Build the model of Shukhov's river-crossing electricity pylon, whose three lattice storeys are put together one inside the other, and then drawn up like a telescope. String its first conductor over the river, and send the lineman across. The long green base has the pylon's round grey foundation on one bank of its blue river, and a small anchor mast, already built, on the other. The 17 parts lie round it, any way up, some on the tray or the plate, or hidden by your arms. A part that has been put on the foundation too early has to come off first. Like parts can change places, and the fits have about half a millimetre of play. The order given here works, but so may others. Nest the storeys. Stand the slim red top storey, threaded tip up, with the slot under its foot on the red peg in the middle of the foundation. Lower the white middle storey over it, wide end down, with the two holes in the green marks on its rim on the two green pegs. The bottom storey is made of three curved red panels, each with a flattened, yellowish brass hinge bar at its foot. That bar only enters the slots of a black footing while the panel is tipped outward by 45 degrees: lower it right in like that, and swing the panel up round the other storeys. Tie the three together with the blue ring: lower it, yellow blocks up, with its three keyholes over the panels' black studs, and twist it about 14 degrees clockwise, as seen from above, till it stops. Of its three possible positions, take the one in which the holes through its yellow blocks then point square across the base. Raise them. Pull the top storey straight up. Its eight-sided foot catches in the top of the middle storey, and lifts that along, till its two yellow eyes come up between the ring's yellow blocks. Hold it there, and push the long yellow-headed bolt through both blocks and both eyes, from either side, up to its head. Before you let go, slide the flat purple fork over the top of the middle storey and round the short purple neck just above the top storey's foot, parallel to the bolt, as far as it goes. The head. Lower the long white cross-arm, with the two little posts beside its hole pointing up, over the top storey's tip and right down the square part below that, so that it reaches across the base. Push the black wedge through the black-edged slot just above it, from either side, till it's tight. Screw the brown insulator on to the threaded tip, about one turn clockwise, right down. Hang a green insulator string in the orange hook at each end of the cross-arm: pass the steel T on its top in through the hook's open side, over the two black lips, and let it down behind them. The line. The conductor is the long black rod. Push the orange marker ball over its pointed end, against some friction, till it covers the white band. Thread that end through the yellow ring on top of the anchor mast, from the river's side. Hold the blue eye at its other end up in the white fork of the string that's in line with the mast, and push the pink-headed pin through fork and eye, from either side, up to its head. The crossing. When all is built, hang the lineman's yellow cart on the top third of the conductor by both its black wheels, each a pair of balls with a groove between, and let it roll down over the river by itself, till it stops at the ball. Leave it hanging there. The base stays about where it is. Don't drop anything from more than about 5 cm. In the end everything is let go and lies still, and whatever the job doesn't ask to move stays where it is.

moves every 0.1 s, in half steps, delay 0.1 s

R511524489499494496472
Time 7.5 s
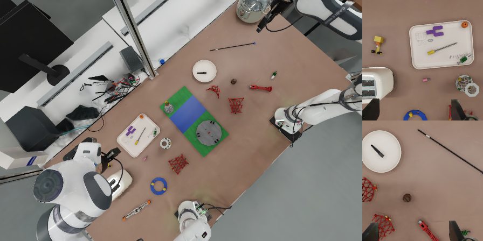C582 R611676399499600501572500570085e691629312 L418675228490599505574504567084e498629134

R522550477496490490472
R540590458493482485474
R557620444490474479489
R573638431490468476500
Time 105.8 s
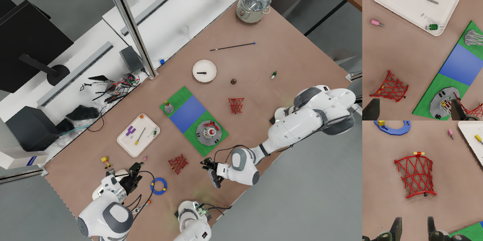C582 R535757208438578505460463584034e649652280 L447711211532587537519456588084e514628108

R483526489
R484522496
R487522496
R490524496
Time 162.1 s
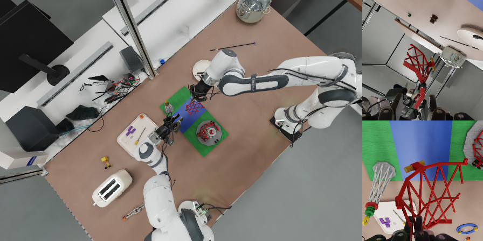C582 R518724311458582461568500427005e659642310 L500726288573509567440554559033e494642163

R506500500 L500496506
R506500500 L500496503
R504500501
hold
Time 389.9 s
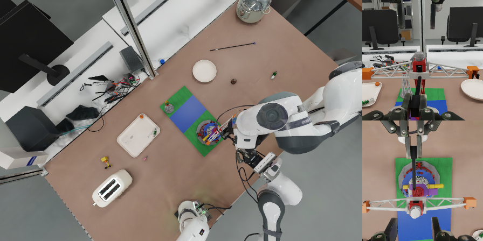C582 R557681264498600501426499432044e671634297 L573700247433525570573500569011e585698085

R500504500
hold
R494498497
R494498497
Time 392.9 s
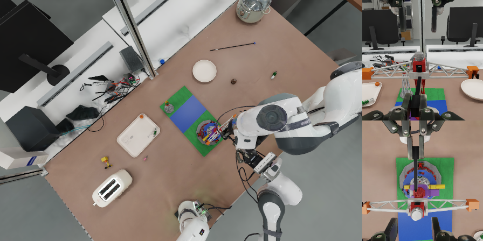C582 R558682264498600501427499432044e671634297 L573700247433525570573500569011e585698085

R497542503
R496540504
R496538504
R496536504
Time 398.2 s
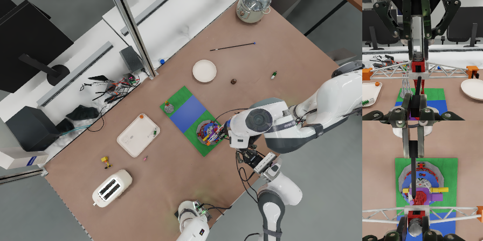C582 R557694264500600501427501432021e672633298 L573700247433525570573500569011e585698085

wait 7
L496498504
L490496507
L486494509503500500490
L482492513e497470506
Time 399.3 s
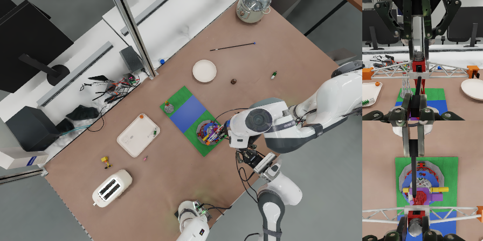C582 R557694264500600501426501433021e672633298 L572700247433525570572500569011e585698085

L482492516e497464509
L485496519
L493504516500500492490
L497506514500500492490
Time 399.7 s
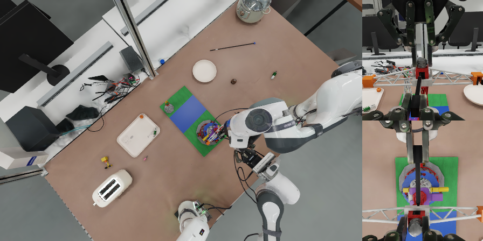C582 R557694265500600501426501433021e672633298 L570698248432522570572502569011e585697086

L500506511500500492490
L502506510500500492490
L502506510500500492490
L502506510498500493490
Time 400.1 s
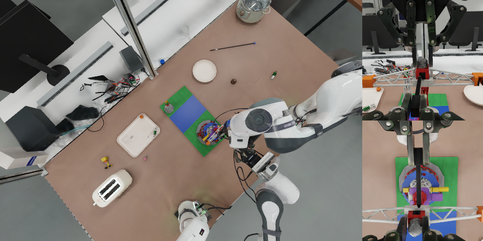C582 R557694265500600501426501433021e672633298 L569698248432522570572500569011e585696086

L502506510498500493490
L503504508
L503504506
L504502504
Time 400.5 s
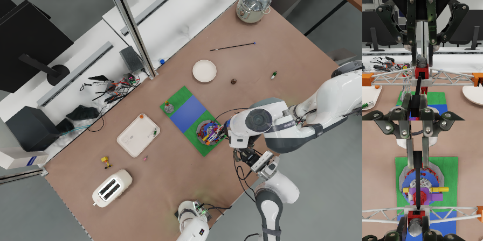C582 R557694265500600501426501433021e672633298 L569699249433525570572499569011e585693087

L506500503
L506498500
L504496501
L501496499
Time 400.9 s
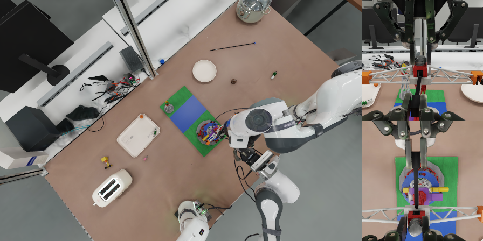C582 R557694265500600501426501433021e672633298 L570699249434526570573499569011e585692087

L499496499
L497496497
L497496497
L497496497
L497496497
L497496497
L497496497
L497496497
L497496497
L499496499
L499496499
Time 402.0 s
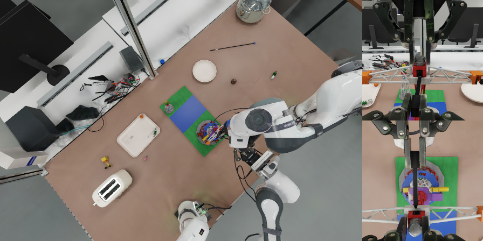C582 R557694265500600501426501433021e672633298 L570699249434526570572499569011e585692087

hold
hold
hold
hold
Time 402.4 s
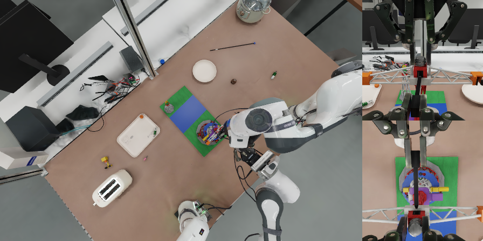C582 R557694265500600501426501433021e672633298 L569699249433525570572499569011e585693087

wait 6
L500502503
L497502506
L494504509
L493504510
L493504513e499476510
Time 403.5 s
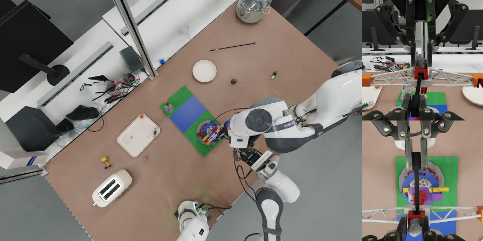C582 R557694265500600501426501433021e672633298 L568698250432525570571499570011e585693087

L495504514e497474509
L495504514
L495506517
L492508520
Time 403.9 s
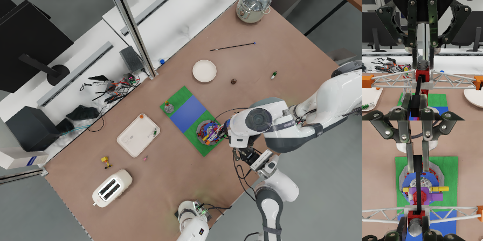C582 R557694265499600501426501433021e672633298 L568698250432524569571499570011e585693088

L489508523
R503500497 L489508523
R503500494 L489508520
R503500494 L489508520
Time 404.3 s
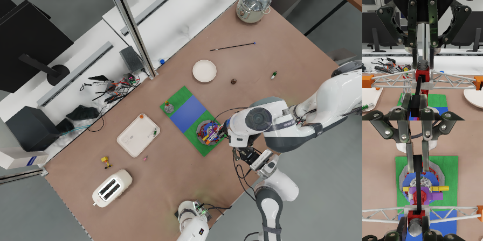C582 R557694265499600502426501433021e672633298 L568698251432523570571498570011e585693088

R504500493 L489508520
R504500493 L489508520
R504500493 L489508520
R504500493 L489508520
R504500493 L489508520
R504500493 L493508516
R504500493 L496508513
R504500493 L500508508
R504500493 L503508506
R504500493 L506508503
R503500494 L508508497
R503502494 L510510496e489464495
L511510491e489464492
L510512493494502497490
L506514494493502496490
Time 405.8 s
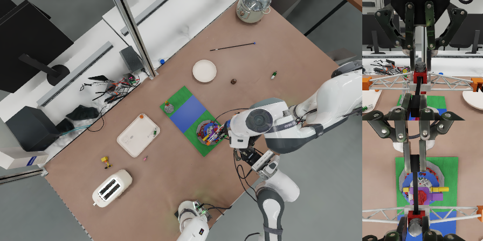C582 R557694264500600502427501432021e672633298 L569697250432522570571498570011e585693088

R499500504 L504516496493502496490
R499500504 L503516497493502496490
R499500504 L503516497493502493490
R499500504 L503516497493502493490
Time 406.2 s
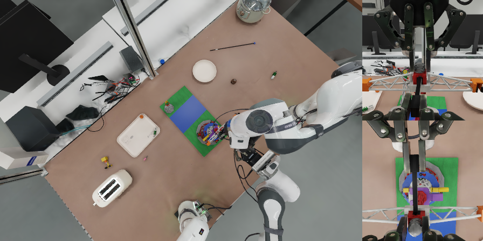C582 R557694264500600502427501432021e672633298 L569697250432521570571499570011e585693088

R499500504 L503516497493502493490
R499500504 L503516497494502494490
R499500504 L503514497496502496490
R499500504 L503510497
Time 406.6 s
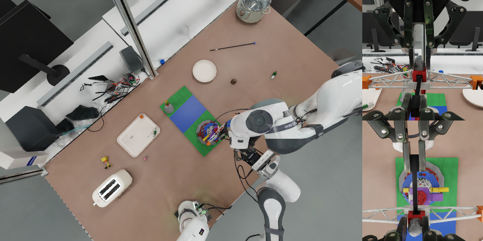C582 R557694264500600502427501432021e672633298 L569698250433525570572499570011e584689088

R499500504 L500504497
R499500504
hold
L496498499
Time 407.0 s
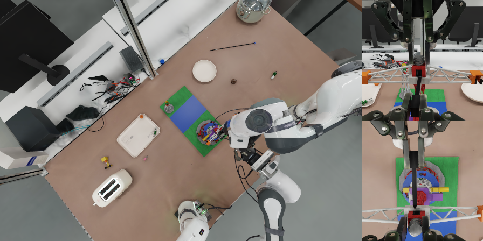C582 R557694264500600502426501432021e672633298 L570699250433526570572499569011e584688088

L496496499
L497494500
L499494501
L499494501
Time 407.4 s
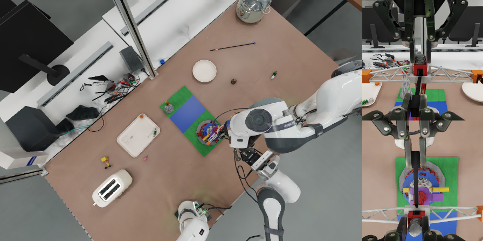C582 R557694265500600501426501433021e672633298 L570700249433526569572499570011e584688087

L499494501
L499494501
L499494501
L501494501
L500494500
L500496500
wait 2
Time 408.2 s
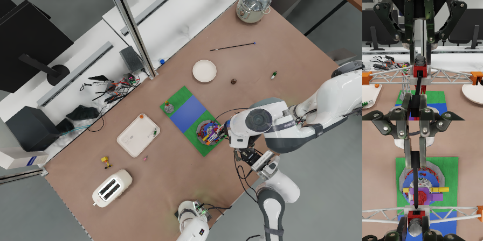C582 R557694265500600501426501433021e672633298 L570699249433525570572499570011e584689087

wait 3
L501502501497500497490
hold
hold
L503504500
L503506500
L503506500
L503506500
L503506500
L503504500
L503504500
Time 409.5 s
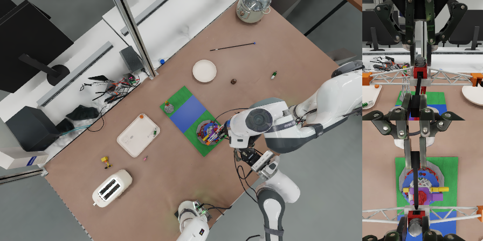C582 R557694264500600501426501433021e672633298 L570699249433525570572498570011e584689087

L503504500
hold
hold
L500502503
L497502506
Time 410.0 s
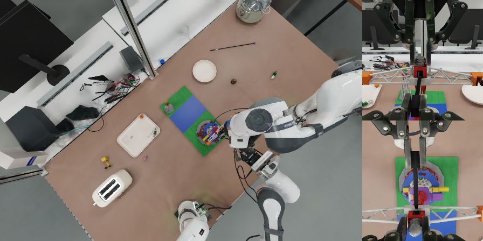C582 R557694264500600501426501433021e672633298 L570699249433525570572499569011e584689087

L496500507
L493500510
L490498513
L488498516
